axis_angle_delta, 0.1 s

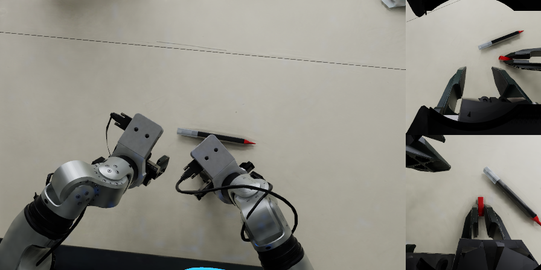R 308 40 11, 43 54 -72, 78 -62 0, 10. L 310 130 60, 57 -25 -78, -40 -92 1, 49. Camera 69 6 939, 31 5 -95, 15 -99 0

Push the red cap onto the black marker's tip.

right position: 0.1 -1.1 2.6; rotation: 0.94 -0.22 0.27 0.4; gripper: 0.0
left position: 0.0 0.0 0.0; gripper: 5.0
